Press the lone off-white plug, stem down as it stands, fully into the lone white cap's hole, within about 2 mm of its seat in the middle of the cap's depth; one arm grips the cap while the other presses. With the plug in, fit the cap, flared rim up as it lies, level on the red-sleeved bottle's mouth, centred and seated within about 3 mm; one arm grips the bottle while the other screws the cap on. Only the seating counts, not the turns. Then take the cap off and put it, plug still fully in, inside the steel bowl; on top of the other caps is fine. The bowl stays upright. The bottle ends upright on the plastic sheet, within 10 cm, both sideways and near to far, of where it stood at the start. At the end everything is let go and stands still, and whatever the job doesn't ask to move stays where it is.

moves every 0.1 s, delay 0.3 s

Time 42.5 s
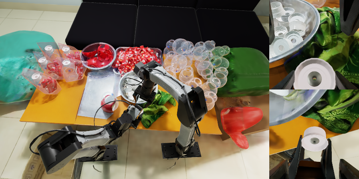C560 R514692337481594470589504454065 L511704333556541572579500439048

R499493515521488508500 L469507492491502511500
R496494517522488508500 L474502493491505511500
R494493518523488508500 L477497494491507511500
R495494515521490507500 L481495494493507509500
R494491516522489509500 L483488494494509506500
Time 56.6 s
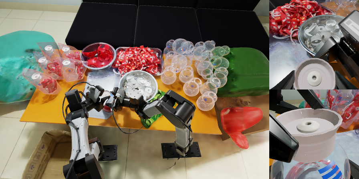C560 R464696349406518529529499596073 L464682348555540573580501440048

R501503500498502498500 L499518497491497497500
R501503500498501498500 L499521496490498498500
R501503500498501498500 L499521495491498498500
R501502500 L499520495491498498500
R501502500 L499519495491498498500
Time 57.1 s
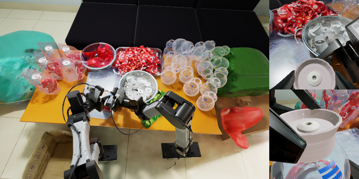C560 R464696349407518532533499595073 L464683348552539576583498444048

R501502500 L499519495491498498500
R501502500 L499519495491498498500
R501503500 L499519495491498498500
R501502500 L499519495490498498500
R501502499 L499519495490498498500
R501502499 L499519494491498498500
R501502499 L499519494491498499500
R501502499 L499519494491498499500
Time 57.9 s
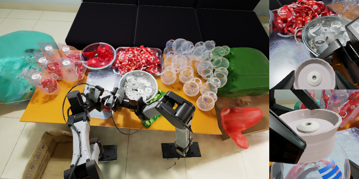C560 R464696350407518533533500594073 L464683349552539576583498444048

R501502499 L499519494491498499500
R501502499 L499519494491498498500
R501502499 L499519494491497499500
R501502500 L500518494491498498500
R500502499 L499517494491498499500
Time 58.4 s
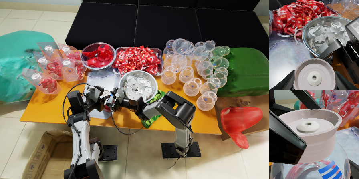C560 R464696349408519533534500594073 L464683349552539576583498444048

R500502499 L499517495491498499500
R500502500 L499517495491498499500
R500502500 L499517494491498499500
L499517494491498499500
L499517495491498499500
L499517495491498499500
L499517495491498499500
L499517495491498499500
L499517494491498499500
L499517494491498499500
R500501500500494499500 L499515495492502499500
R500501500500488499500 L499513496493507499500
R498501497500482500500 L500512496494511499500
R498502495501479500500 L501512494494514500500
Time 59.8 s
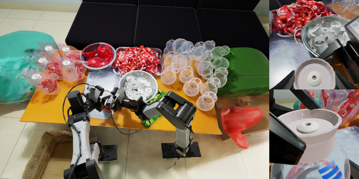C560 R464696350408520533534501594073 L464683349552539576583498444048

R497501494502477501500 L501511493495514501500
R497501493503477501500 L501511492496515501500
R497501493503482501500 L501511492496510501500
R497501493502488501500 L502510491496506501500
R497501493503492501500 L501511491495502502500
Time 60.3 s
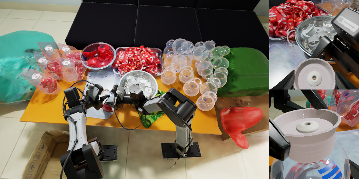C560 R464696350403522513514503599073 L464683350565539566572497431048

R497501494502495502500 L500511492493500501500
R498501496501496502500 L499511493493499500500
R498501497501497502500 L499511494493499500500
R498501498501497502500 L499511494492498500500
R498501498501497502500 L499511495492498500500
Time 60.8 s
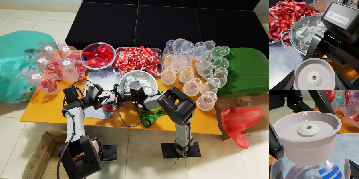C560 R464696350403522506507502600073 L465683349568538562568499426048

R498501498501497502500 L499511495492498500500
R497501498501497502500 L498511495492498500500
R497501497501497502500 L498510495492498500500
R497501498 L498510495493498500500
R497501498 L498510495493498500500
R497501499 L498510495493498500500
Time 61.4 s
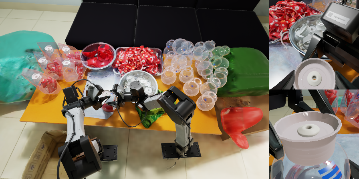C560 R464696350402521505505501600073 L465683349569538562567499426048

R497501498 L498510495493498500500
R497501499 L498510495493498500500
R497501499 L498510495493498500500
R498501499 L498510496493498500500
R497501499500493500500 L498510496493503500500
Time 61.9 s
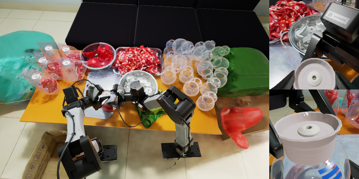C560 R464696350402520505505501600073 L465683349569538562567499426048

R497501498500488500500 L498510496493507501500
R497501498500483500500 L498509496494511501500
R498501497501481500500 L500507494496514502500
R499501495503485501500 L501507492497510502500
R499501494503490501500 L501507491497506502500
R500501494503494501500 L501507491497503502500
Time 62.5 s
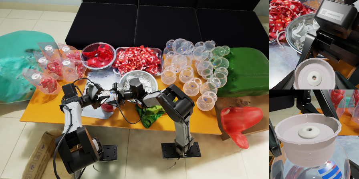C560 R463696350402521492492504600073 L464684350574539554560496420048

R499501496502496501500 L500508493496501502500
R499501497501497501500 L499508495495500502500
R499501497 L499508495494500501500
R499501498 L499508495494500501500
R499501498 L498508495494500501500
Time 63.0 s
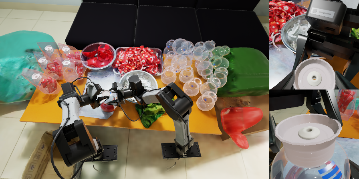C560 R463696350403520486486502599073 L464684349576539552556499417048

R499501498 L498508496494499501500
R499501498 L499508496494499501500
R499501498 L499508496494499501500
R499501498 L498508496494499501500
R499501498 L498508496494499501500
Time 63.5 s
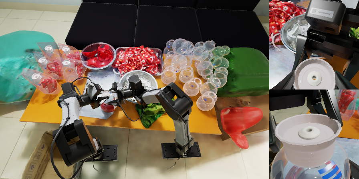C560 R463696350403520485485501599073 L464684349577539551556499417048

R499501498 L498508496494499501500
L499508496494499501500
R499501498 L499508496494499501500
L499507496494499501500
L500499497497500500500
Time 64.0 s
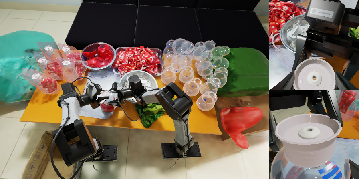C560 R463696349403520484484501599073 L465684349577539551556499417048

L501491499499501498500
L502482501503501496500
L503475502505502495500
L504472503507502494500
R500502500500505499500 L504473504507499495500
R500502501500510499500 L503475504508496496500
R500502501500514499500 L503476504509493496500
R500501502499517499500 L502478505509492497500
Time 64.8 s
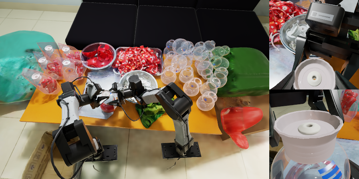C560 R463696349403519483483501599073 L465683349577540550556497417048

R499501503498519498500 L501480507508492498500
R499501504497520498500 L501480508508492499500
R500501504497516498500 L501476507506494499500
R501501504497511498500 L501474506504496499500
R503502505496508498500 L499475505502498500500
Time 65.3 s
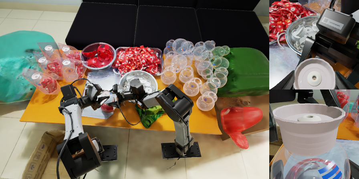C560 R463696348402518495495498600073 L465681348571538559565497424048

R504502505496506498500 L498474505502498501500
R504502504496506498500 L498471504503499501500
R504502504497506498500 L499472503503500501500
R505502503497505498500 L499472502503500501500
R505502503497505498500 L499475503505500502500
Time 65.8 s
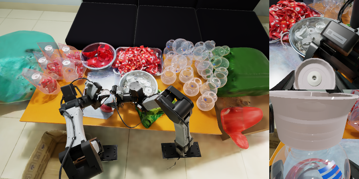C560 R462696348402518502502498600073 L465678348568540562569493428048

R505502503497505498500 L500479504506501502500
R505502503497505498500 L500481504507501501500
R505502503497505498500 L500480505508501501500
R505502503497505498500 L500480505508501501500
R505502503497505498500 L500479506509501501500
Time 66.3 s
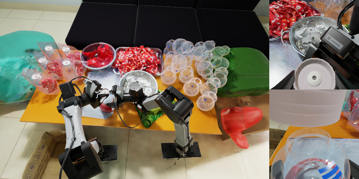C560 R462696348402518503502498600073 L464676347567544561571490430048

R504502503497504498500 L500479506509502502500
R504502503497503498500 L500479506509502502500
R503501503 L500479506509502502500
R502501502 L500479506510502502500
R502501502 L500479506510502502500
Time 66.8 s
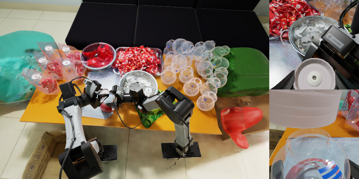C560 R463696349402518505505499600073 L464676347567544560571489430048

R502501501 L500479506510502502500
R502501501 L500479506510502502500
R502501501 L500479506510502502500
R502501501 L500479506510502502500
R502501501 L500481506509502502500
R502501501 L501485504508502501500
R502501501 L501491503505502500500
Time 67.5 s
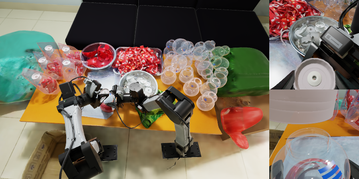C560 R463696349402519506506500600073 L464674347566544561571490430048

R502501501 L502494501504502499500
L502495501503502499500
L501495501503502500500
L501495501503501500500
L501495501503501500500
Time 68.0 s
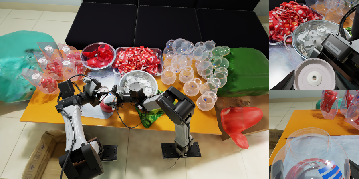C560 R463696349402520507507500600073 L464672348566542562571494430048

L501496501503501499500
L501496501503501499500
L501496501503501499500
L501497501
L501497501
R500500500500500500526 L501497501
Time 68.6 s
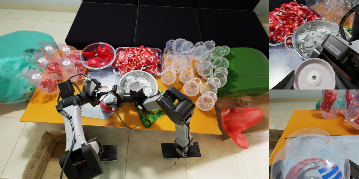C560 R463696349402520507507500600073 L464672348566542563571495429048

R500500500500500500526 L502497501
R499496501502500501517 L502497501
R494481506507500506500 L502497500
R493478507507500507500 L502497500
R493478507507500507500 L502498500
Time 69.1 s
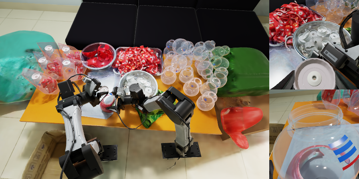C560 R465702347404526505507506600098 L464671349566542563571495429048

R505476507507500507500 L500492501
R517474505507500507500 L498486502
R530472503507501506500 L497484505500499499500
R537469503507503506500 L498488507499497499500
R538465502508503507500 L499494507497494499500
R523464503510501508500 L497499506496494499500
R522463503511502507500 L499498511497491501500
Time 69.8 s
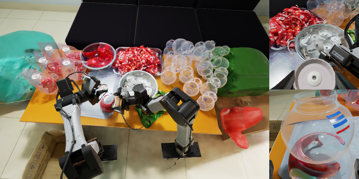C560 R473703347405529507510508599098 L464667350565540564571498429048

R525464503512503506500 L499497516498488502500
R535465502511506505500 L501495520498486503500
R525465506512504505500 L497497518499487502500
R524467505512504504500 L501503521498484502500
R526470504511504503500 L506508524498482502500
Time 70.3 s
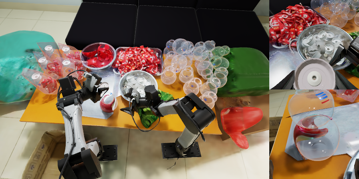C560 R490701345407533515520512597098 L466666352560544567576495435048

R536472502511506502500 L512511526498480502500
R525472504511504503500 L504508523499481502500
R525473504511504503500 L503509526501478502500
R528475503510504502500 L508510529501477502500
R537475503510506501500 L515516531500476502500
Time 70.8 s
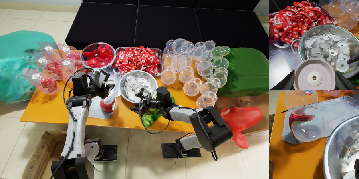C560 R503698344410536525530511595098 L472668357551549570582495443048

R525473503511503502500 L508512527501479502500
R524476501510502501500 L506511526502479501500
R528479500509503499500 L509511524502479501500
R537478500509505499500 L518514525502480501500
R526478502510503499500 L513510520502484501500
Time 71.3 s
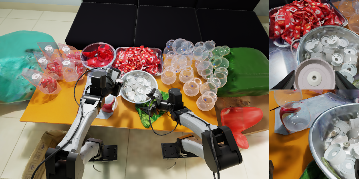C560 R517697344415539534541510591098 L482673364537554576590497457048

R525480500509501499500 L512506519503485500500
R529481500509502498500 L516501519505486499500
R538476502511504497500 L525502519505487499500
R526472504513501498500 L521499516505490498500
R520470505514498498500 L520500516504489498500
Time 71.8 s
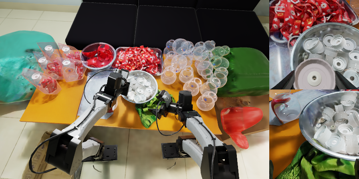C560 R531697342421544542551511585098 L490681368525558577595500469048

R518472505513498498500 L524501515504489498500
R523471507514500497500 L530504515504489498500
R516472509514499497500 L531512512503490498500
R506474509514496498500 L523515512503489498500
R500475510514495498500 L517513513504489498500
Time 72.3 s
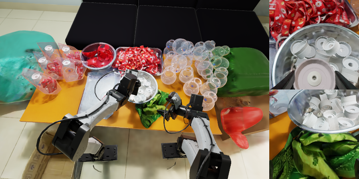C560 R544697340427548548560512579098 L503686370519560578597502474048

R500474513515496499500 L513510513505491497500
R501473515515496499500 L508503512505492497500
R502473515515496499500 L503502511506493497500
R501473515515496498500 L501502510505494497500
R501473516516497498500 L500505509505495498500
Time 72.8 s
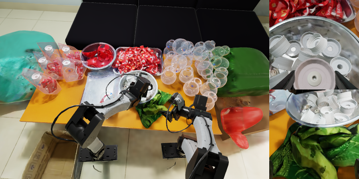C560 R547697338427549548561512579098 L513695371515562577598503479048

R502472517516497498500 L498509507504496499500
R502472517516498498500 L497511506503496499500
R502473517516498499500 L496514504503496500500
R502473517516498499500 L496515504502496500500
R503473517516498499500 L496514503502496500500
